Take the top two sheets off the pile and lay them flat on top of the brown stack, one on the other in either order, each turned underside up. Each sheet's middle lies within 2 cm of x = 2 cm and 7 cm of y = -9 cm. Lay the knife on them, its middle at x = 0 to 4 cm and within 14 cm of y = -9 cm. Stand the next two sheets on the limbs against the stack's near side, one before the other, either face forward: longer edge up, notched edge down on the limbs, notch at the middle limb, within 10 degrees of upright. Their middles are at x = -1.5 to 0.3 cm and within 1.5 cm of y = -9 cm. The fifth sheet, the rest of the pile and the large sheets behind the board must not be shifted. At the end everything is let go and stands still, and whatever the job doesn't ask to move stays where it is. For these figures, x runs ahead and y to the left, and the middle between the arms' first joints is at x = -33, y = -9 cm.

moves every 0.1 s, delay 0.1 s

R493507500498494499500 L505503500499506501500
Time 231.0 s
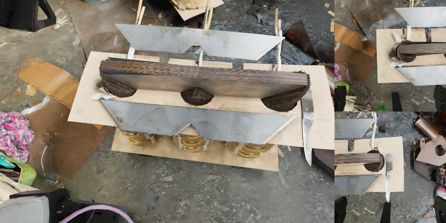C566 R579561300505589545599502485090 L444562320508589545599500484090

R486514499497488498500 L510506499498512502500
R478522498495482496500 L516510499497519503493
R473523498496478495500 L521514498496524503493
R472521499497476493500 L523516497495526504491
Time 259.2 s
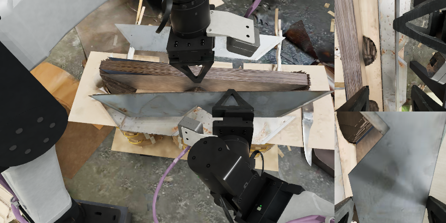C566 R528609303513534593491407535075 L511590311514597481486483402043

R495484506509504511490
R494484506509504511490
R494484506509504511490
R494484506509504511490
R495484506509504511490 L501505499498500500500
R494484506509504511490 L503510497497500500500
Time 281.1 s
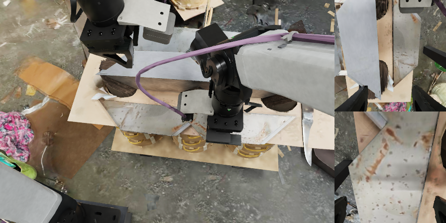C566 R525628300501600498512501599089 L481585318516599495486497401045

R501502498 L500500498
R501502498 L500501498
R501502497 L500500498
R501502498
R500501498 L500500498
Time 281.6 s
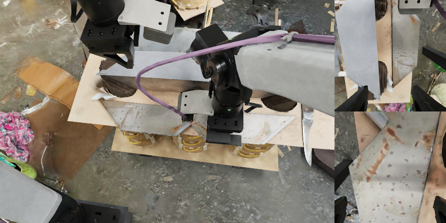C566 R525628300501600498512502599089 L481585318516599494486497401045

hold
L500501498
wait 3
R501502500
R501504500
R500505500
R500506500
R499504500
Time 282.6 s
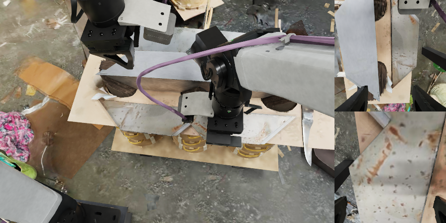C566 R525629299501600497512502599089 L481585318516598494486496401045

R499502501
hold
hold
hold
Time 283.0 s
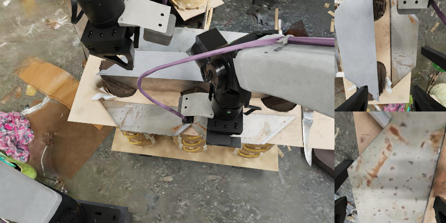C566 R525630299501600497512502599089 L481585317516598493486496401045

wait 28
R500501500
hold
hold
hold
R501501500501500500493
R501501499500500500493
R501501499500500500486
R501501498500500500486
R501501498500500500486
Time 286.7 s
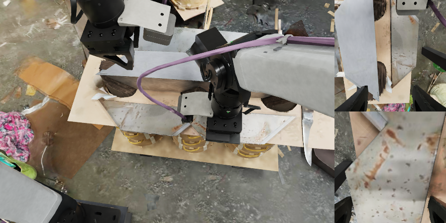C566 R525630300501600498513502599076 L481585317516598494486496401045

R501501498500500500486
R501501498500500500493
R501501498500500500493
R501501498500500500493
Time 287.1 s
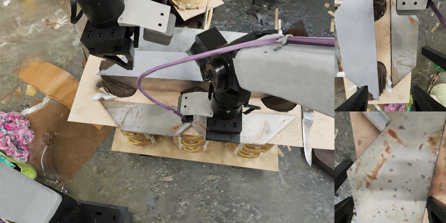C566 R525630300501600498513502599075 L481585317516598494486496401045

R501501498
R501501498
R501501498
R501501498
R501501498
R501501498
R501501498
R501501498
R501501498
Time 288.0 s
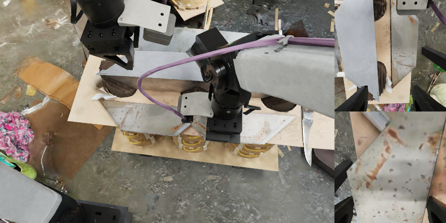C566 R525630300500600499513501599075 L481585317516598494486496401045

R501501498
R501501498
R501501498
R502494498
R503488498
R505487497
R508486497
R509486498
R507486500
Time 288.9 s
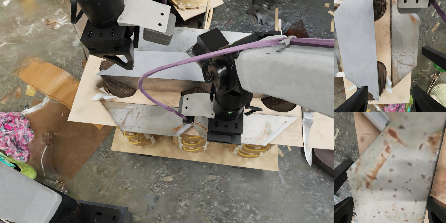C566 R526630299500600497513502599075 L481585317516598494486496401045

R505487501
R503487503
R502487503
R502487503
R502487503
R502487503
R502487503
R502487503
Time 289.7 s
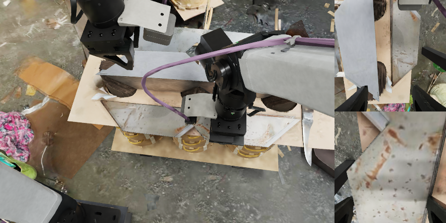C566 R527630298501600496514503599075 L481585317516598494486496401045

R501488504
R500491506
R498494508
R497496508
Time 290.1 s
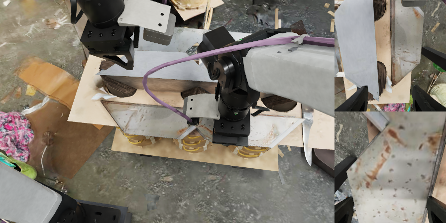C566 R528628297502600496513504599075 L481585317516598494486496401045

R497497507
R496497507
R496497507
R497497506
R497498505
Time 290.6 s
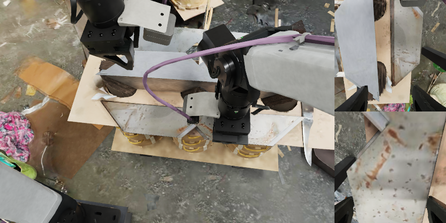C566 R528627298502600496512503599075 L481585317516598494486496401045

R497498505
R497498505
R497498505
R497498505
R497499504
R498499504
R498499503
R498499503
R498499503
R498499503
R498499503
R498499503
R498499503
R498500503
R498500502
R499500502
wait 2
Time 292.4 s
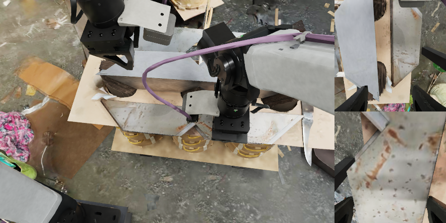C566 R528627299501600497512502599075 L481585317516598494486496401045

hold
hold
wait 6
R503495492496501498490
R506489484492502496490
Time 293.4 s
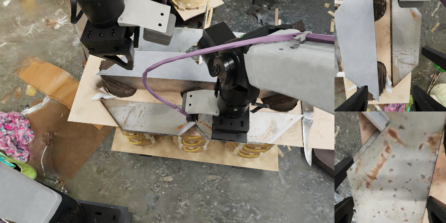C566 R527627299501600498513502599075 L481585317516598494486496401045

R505480489496502495490
R504474494501503495490
R500472505511502496490
R497472514517502497490
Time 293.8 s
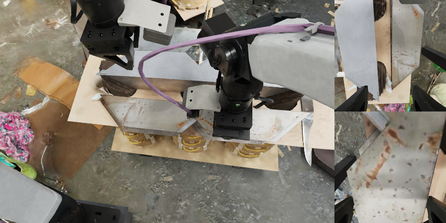C566 R528621299503600499515501599075 L481585317516598494486496401045

R494479518522502498490
R493485522525502498490
R495490520526503498490
R498491517525504497490
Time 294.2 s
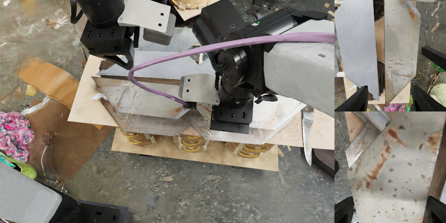C566 R526612304503598520515480597075 L481585317516598494486496401045

R500488516526505497490
R501483517529506497490
R501480515531507497490
R501478513533507497490
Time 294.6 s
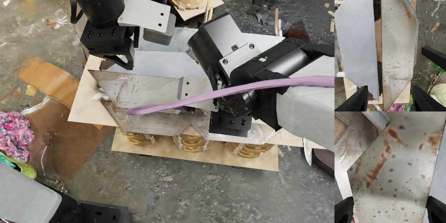C566 R526609305505591540515459590075 L481585317516598494486496401045

R501476512534506497490
R501474512535506498490
R500472514536507499490
R498469516537507501490
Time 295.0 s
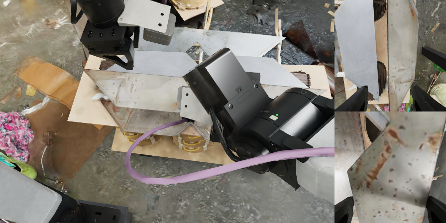C566 R527605304508578562511437577075 L481585317516598494486496401045

R497469517538507501490
R498468517539507502490
R498467515540507502490
R499465513540508504490
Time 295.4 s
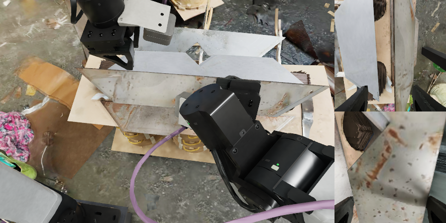C566 R526602305510558581508419558075 L481585317516598494486496401045

R501466510538508505490 L514502497498500500500
R504472505534508505490 L527504493496500500500
R507491500524507500490 L539507491495500501500
R509509496514505496490 L545509491493499501500
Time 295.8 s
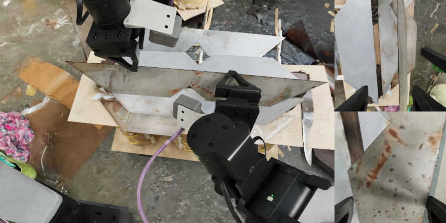C566 R525598306510533594508406532075 L485585316516598493484495401045

R509514494508504496490 L537509493493497501500
R507506496506504499490 L534508494493495501500
R504498498506504502490 L531507493494495501500
R502495499506504504490 L529506494494496501500
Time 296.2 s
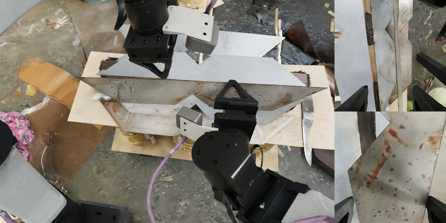C566 R527603305511529595501404529075 L497588314515598488483491402045

R503497498505504503490 L525506493494497501500
R504500497504503502490 L520505495495497502500
R505503497502504501490 L516505496495497502500
R505504497502503500490 L514505495496497502500
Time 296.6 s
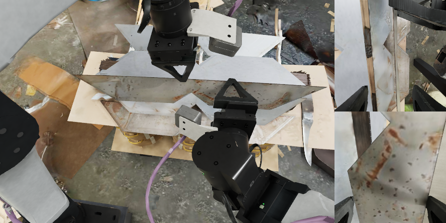C566 R526602305511527596502404527075 L506589312516598485484487402045

R505506496501503500490 L512505496496498502500
R506507496501503500490 L510505496496498502500
R506508496500503499490 L511504497496498501500
R506509495500503499490 L510505497496498501500
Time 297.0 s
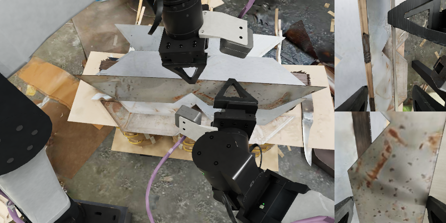C566 R526602305511527596502404527075 L509590311515597483485486402045

R506510495500503499490 L510505497496499501500
R506508496500503499490 L507504497497499502500
R506508496500503500490 L505504498497499502500
R505507496500503500490 L503503498498499502500
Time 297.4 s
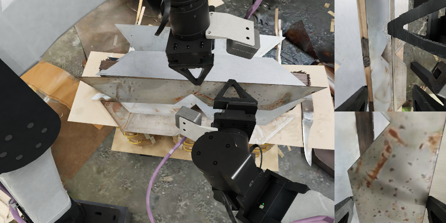C566 R527603305511528595501404528075 L512590310516597482485484402045

R505506496501503500490 L502504499498499502500
R505505496501503501490 L502504499
R504504497502503501490 L501504500
R504504497502503501490 L501504500
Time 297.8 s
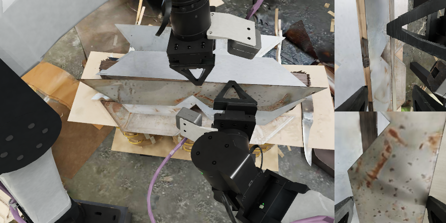C566 R527604305512529595500404529075 L512590310515597482486484402045

R504504497502503502490 L501504500
R504504497502503502490 L501504500
R504504497502503502490 L501504500
R504504497502503502490 L501503499
R504504497502503502490 L501502499
R504503497502503502490
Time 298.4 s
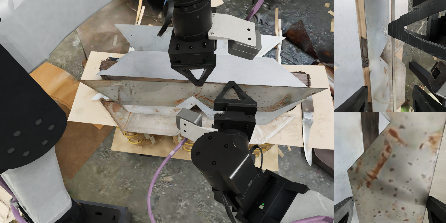C566 R527605305512530595500405530075 L512591310514597481486483402045

R503499499503503502490
R502497500503503502490
R502497500502502501490
R502498500
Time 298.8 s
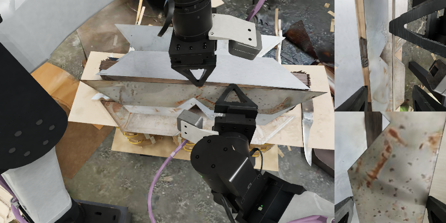C566 R527605304513529595501404529075 L512591310514597480486482403045

R502498500
R502498500
R502498500
R502498500
R502498500
R502498500
R501498500
hold
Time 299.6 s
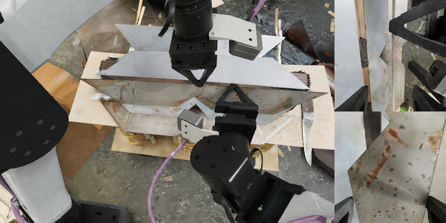C566 R528605304513528595501404529075 L512591310514597480486482403045

L501505498498500500500
L502510497497500500500
L503514495496500500500
L504516494495500500500
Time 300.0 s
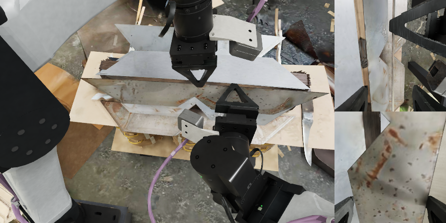C566 R528605304514528595501404528075 L512592310514597479486481403045

L504516495495500500500
L505514497496500500500
L504513497497499499500
L504512496497499499500
